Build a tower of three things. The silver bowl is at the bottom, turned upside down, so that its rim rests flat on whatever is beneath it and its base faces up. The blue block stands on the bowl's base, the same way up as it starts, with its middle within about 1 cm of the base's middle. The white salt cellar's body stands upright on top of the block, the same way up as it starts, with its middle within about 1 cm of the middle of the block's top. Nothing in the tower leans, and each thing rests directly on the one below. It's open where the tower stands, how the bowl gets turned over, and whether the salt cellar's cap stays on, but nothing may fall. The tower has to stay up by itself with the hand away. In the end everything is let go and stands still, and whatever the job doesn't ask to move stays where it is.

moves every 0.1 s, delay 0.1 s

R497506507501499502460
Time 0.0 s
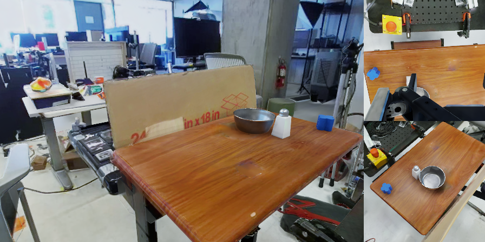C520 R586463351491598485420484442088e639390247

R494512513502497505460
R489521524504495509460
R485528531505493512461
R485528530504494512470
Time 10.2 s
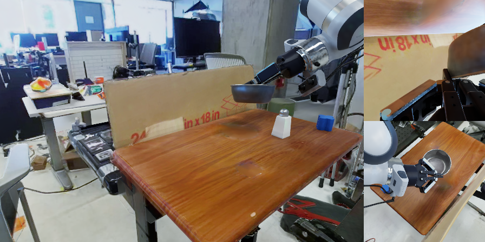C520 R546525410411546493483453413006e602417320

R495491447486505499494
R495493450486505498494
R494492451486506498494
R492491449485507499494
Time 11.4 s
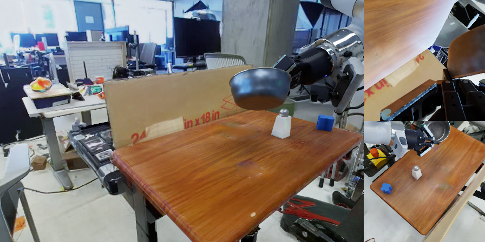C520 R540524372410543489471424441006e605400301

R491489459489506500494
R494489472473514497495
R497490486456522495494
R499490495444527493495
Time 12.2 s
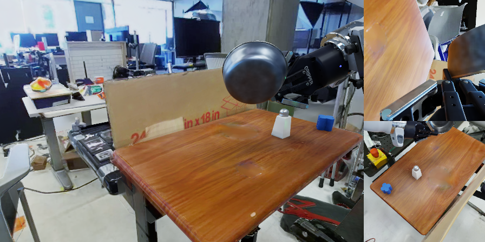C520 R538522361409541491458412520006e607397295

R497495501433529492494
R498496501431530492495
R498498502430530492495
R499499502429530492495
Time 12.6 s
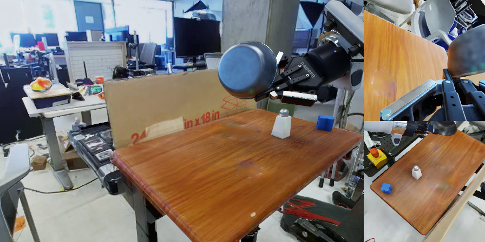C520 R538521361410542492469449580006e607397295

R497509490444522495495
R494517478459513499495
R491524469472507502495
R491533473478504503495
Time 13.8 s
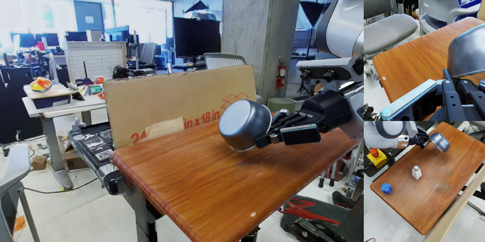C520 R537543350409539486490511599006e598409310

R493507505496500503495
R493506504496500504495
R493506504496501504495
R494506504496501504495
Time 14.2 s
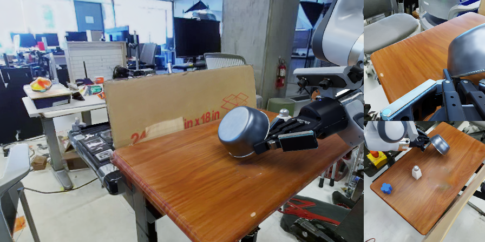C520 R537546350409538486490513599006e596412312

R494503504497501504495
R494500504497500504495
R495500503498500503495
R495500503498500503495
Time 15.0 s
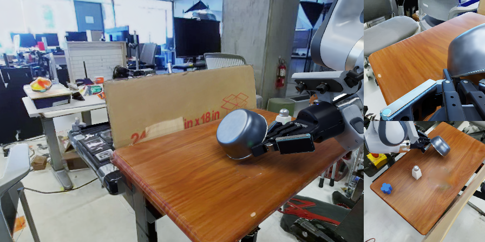C520 R536547351408536486490514598006e596414314

hold
hold
hold
hold
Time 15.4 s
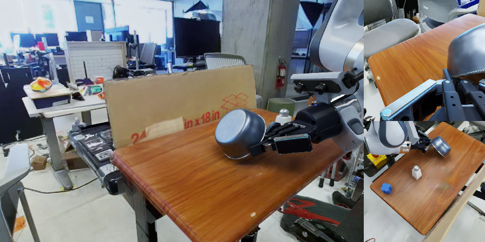C520 R535547351407535485490515598006e596414315

hold
hold
R500502499501500497540
R499504499502500493540
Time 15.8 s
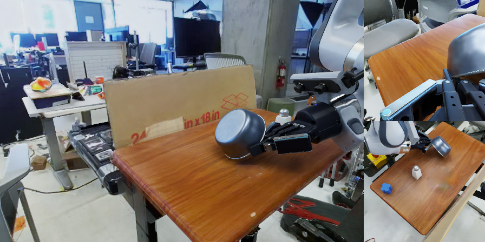C520 R535547351407535485490516598008e596414315

R501506499503500489540
R501506499505500486540
R511500501505500484537
R522495503506500484527
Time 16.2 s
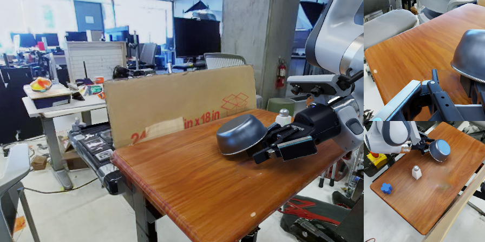C520 R536551352412545486492514599045e595413313

R533485503507498482518
R541478502508496481509
R533456499510491482500
R521437496511487483500
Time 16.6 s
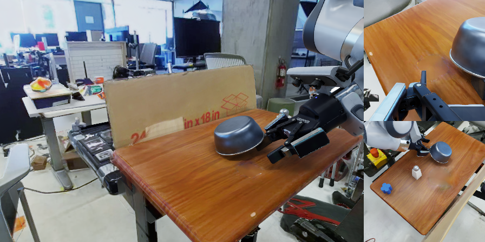C520 R545549355421560487490510599063e598407306

R517431498513484484500
R518432502514483485500
R527449509513483486500
R536466515512484487500
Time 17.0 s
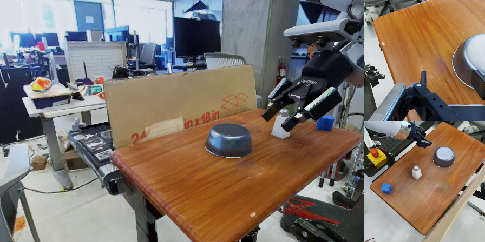C520 R550530358435574481472500596063e605397295

R536482516509487490500
R537493521509488490500
R537498525508487490500
R538499528508486490500
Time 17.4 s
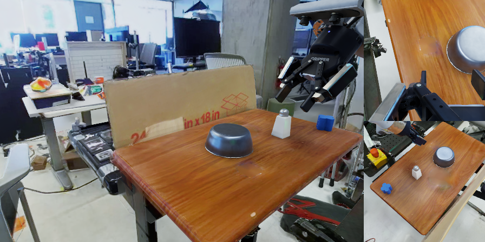C520 R559527363444581481462496592063e608395292

R540499532508486491500
R540500533508485491500
R541501533508485491500
R540501533507484491500
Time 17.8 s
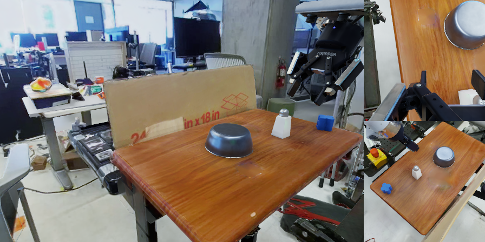C520 R571526373455588482451492587063e608396294

R540501533507483491500
R540500533507483491500
R540500533507483491500
R540500532507483491500
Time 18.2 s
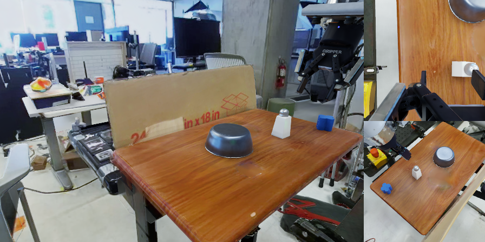C520 R582527383466593485439491579064e608398297

R540500532506483491500
R541501533507483490500
R541502534507482490500
R538503533507483490500
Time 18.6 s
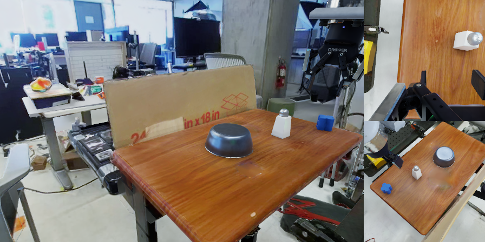C520 R593527392477597487429493570064e607400301

R536511532508482489500
R532516530509482489500
R526519525508483490500
R519521519507485491500
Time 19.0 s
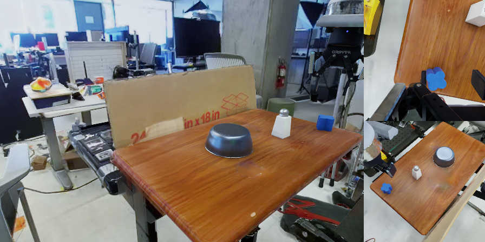C520 R602531399488599492419495559064e605403305

R513520514506487493500
R509517511506489494500
R505514508505490495500
R503511505504491495500
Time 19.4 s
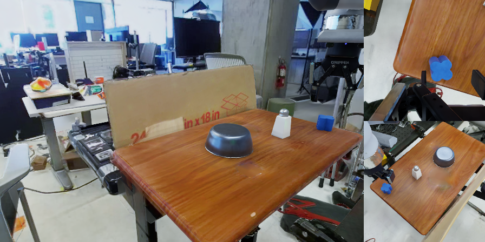C520 R606537403495600496414498552064e602406308

R502509503504491496500
R502508502504492496500
R503508501504492497500
R503508501503492497500
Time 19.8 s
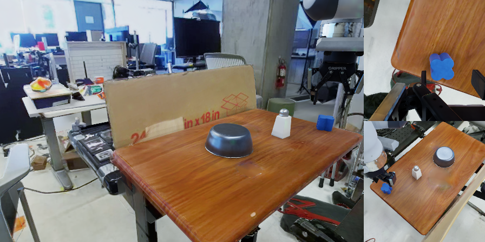C520 R606540403498600498413499549064e601407309

R503505500503493497500
R502502500502494498500
R501500500502494499500
R500498500502495499500
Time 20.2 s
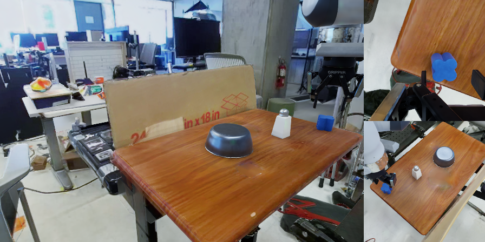C520 R606542404499600498412500547064e600408310

R501497500502495499500
R501498500502495499500
R500498499501496499500
R500497498
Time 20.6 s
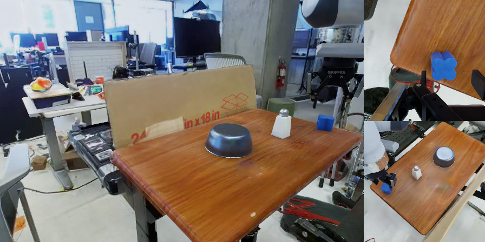C520 R606542404500600500410500544064e600408310

R500497498
R501496499
R502496499
R502497499
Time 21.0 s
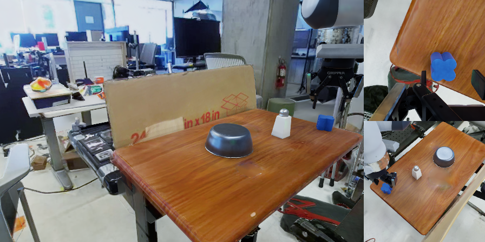C520 R606542404501600500410501543064e600408309

R501498499
hold
hold
hold
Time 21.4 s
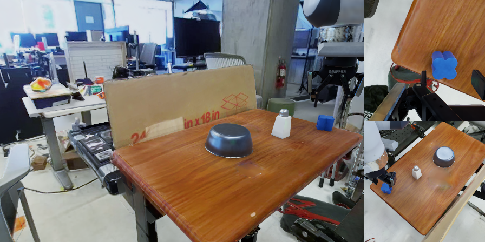C520 R607542404500600500410500543064e600408309

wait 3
R500510500
R500517500
R500523501
R499522503
R499523505
R498522506
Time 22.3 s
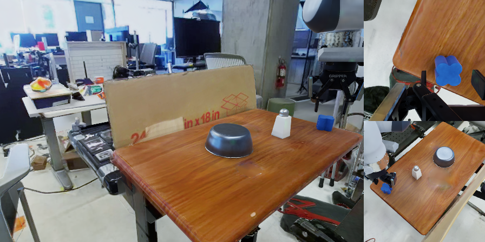C520 R607545402502600499410502543064e599409310

R498520507
R499519507
R499518508
R499518508
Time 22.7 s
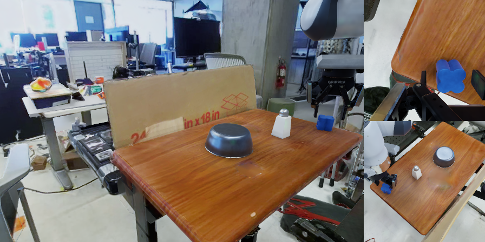C520 R607549402502600499410502543064e598411312

R498518508
R498515509
R497512509
R497510509
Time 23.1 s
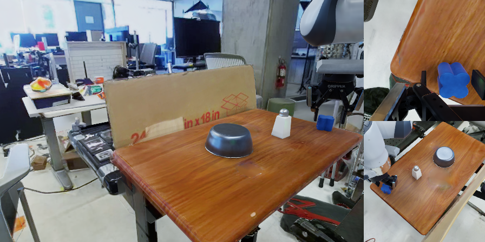C520 R608551401502600499410503543064e598412313

R497508510
R497508510
R497508510
R498508508
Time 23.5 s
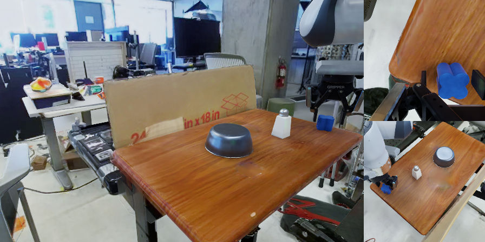C520 R607552402501600499410501543064e598412314

R499506506
R500504504
hold
hold
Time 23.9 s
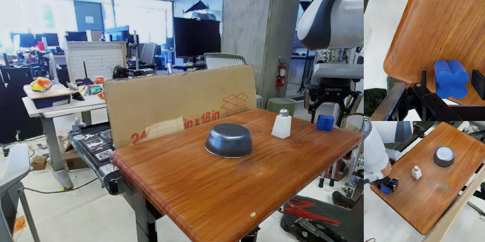C520 R607554404500600500410501543064e598414315

R499498499
R500498498
R500498498
R500498498
R500498498
R500498498
R500498498
R500498498
R500498498500500500460
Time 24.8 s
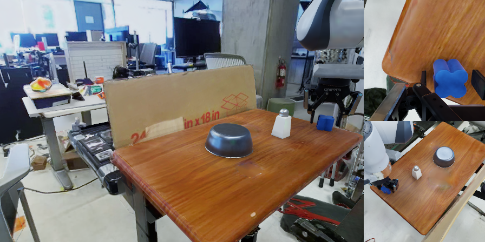C520 R607554404500600500410500543064e598414316

R500498498500500500460
R500498498500500500460
R500498498500500500460
R500499497500500500460
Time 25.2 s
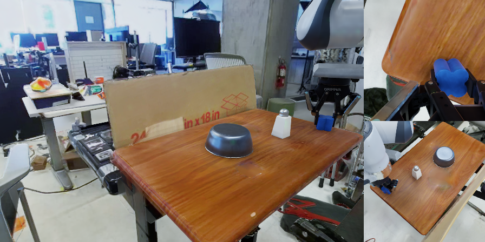C520 R607554404500600500410500543038e598414315

R500499497500500500463
R500500498500500500463
R500500499500500500463
hold
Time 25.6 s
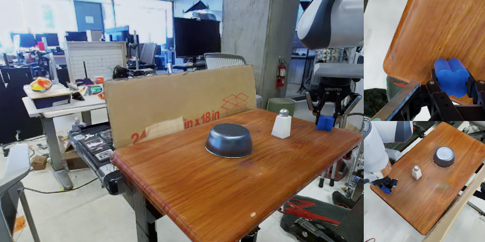C520 R607553404500600500410500543038e598413315

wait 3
R500491500
R500481500
R498463499
R497448497499499500490
R487436490498497499490
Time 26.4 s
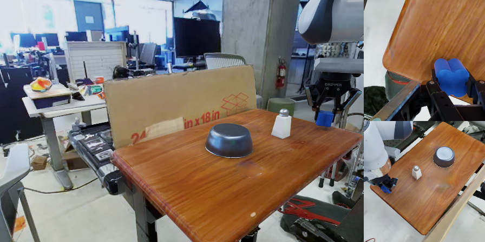C520 R606545405500600502409499542038e600409310

R478429484498497499490
R469441479498496499490
R464455475498495499490
R464469474497495499490
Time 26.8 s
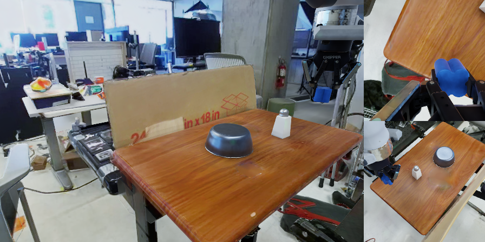C520 R597528403498600502407498536038e602402302

R477482480497497498490
R477490482497496497490
R474495483498495497490
R466497481498494497490
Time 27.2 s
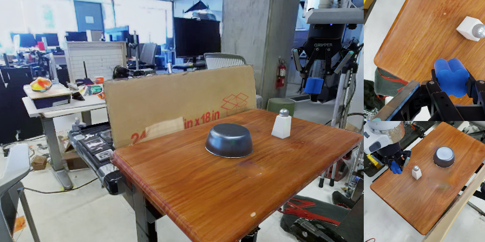C520 R587524398498600502405498530038e603399296

R472497484498496498490
R470498484498496498490
R469500485499495498490
R465501483499494497490
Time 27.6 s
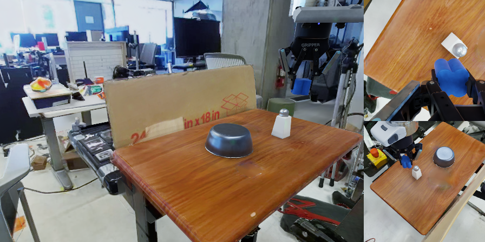C520 R576524393498600501403498523038e601398294

R473501486499496497490
R470501486499496497490
R469502487500495498490
R464502486500494498490
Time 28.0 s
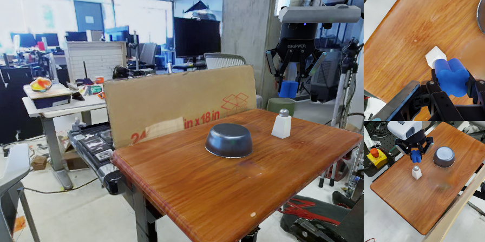C520 R565525388498600500401498516038e599398293

R472502490500496497490
R470503491500496497490
R467503491501495497490
R462504491501494497490
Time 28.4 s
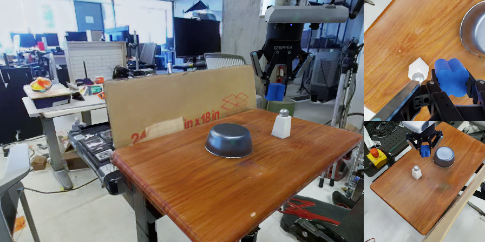C520 R555526382498600499400498509038e597398292

R469504495501496497490
R467506496501496497490
R465509497501495497490
R463511497501495497490
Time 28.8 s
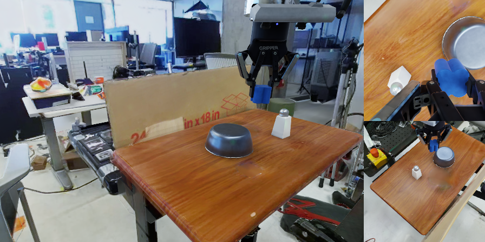C520 R544526377497600499400497502038e594399290

R467511499501496497490
R473515502501497497490
R479518505501498497490
R483519506501499497490
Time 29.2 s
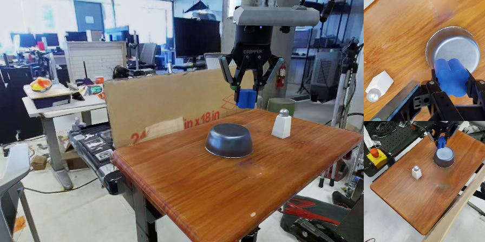C520 R536528374498600499400498496038e591400291

R485519507501499497490
R486517507
R487515507
R488514507
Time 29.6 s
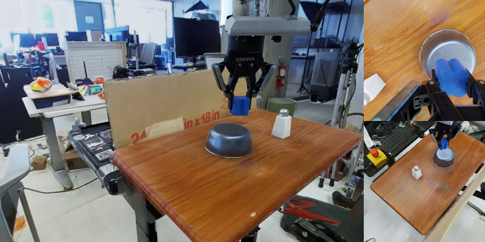C520 R533532373499600499400499493038e588402292

R488513507501501498490
R488513507501501499490
R489512507
R491510507
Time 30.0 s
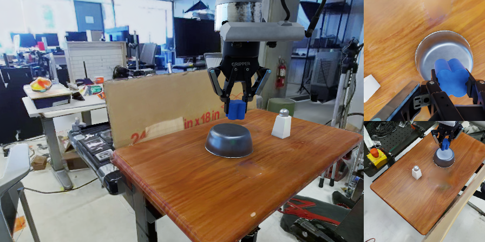C520 R531534372499600499400499492038e587403292

R493508507
R494507507
R494506508
R495506507
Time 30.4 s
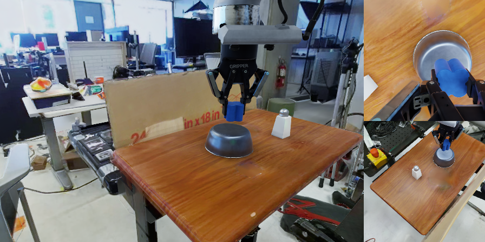C520 R530535373499600499400499492038e585404293

R497505505
R498503502
hold
hold
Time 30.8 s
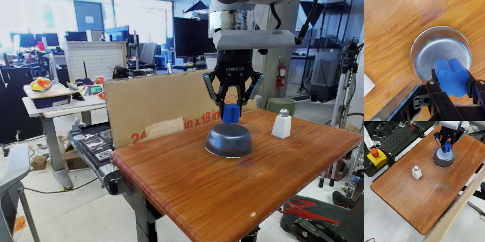C520 R529536375500600500400500494038e584406294

R501498499
R502498498
R502498498
R502498498
R502498498
R502498498
R502498498
R502503499
R502507499
R503511499
R502511499
R501513500
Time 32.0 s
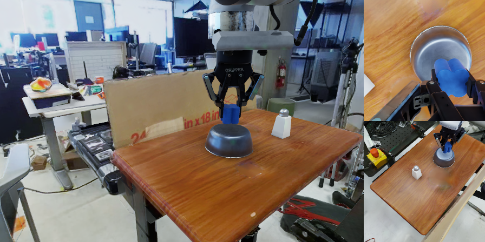C520 R529537374500600500400500494038e583406294

R500514502
R500515503
R499516504
R498514505
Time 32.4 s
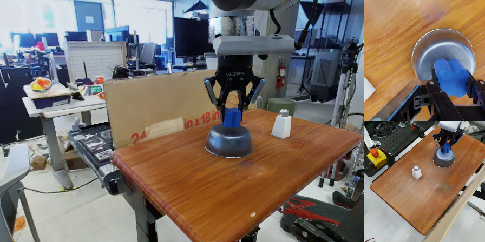C520 R530539374501600498400501494038e583407295

R497512505
R496509506
R496507506502498501490
R496506506502498501490
